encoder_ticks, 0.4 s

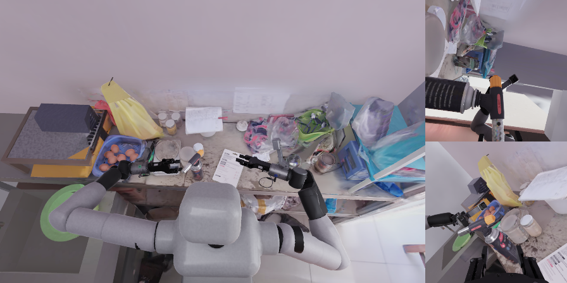R joints -17 50 12 -125 85 44 26, 355 -105 247, 39 91 -15, 65 -39 -65, 44. L joints -98 80 131 -95 -129 63 -61, 324 185 229, 5 -100 7, 21 8 98, 50. Camera -84 -4 1178, 49 3 -87, 2 -100 -2
1855,2622,2181,631,3016,2552,2344,44,938,2957,3543,966,580,2762,1357,50

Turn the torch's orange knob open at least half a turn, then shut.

1855,2622,2181,631,3016,2552,2344,46,941,2973,3545,976,580,2765,1353,50
